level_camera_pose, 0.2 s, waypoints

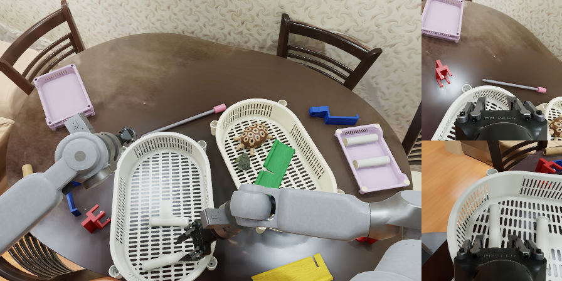R -89 951 224, -63 76 -17, -25 0 97, 45. L -232 778 495, 4 76 65, 84 -38 39, 39. Camera 1026, 0 85 53, 100 0 0
R478738306437576483475500597045 L442694374504576565584462539039

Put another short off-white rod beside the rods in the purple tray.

R475741305437576483475500597046 L442694374504576565584462539040
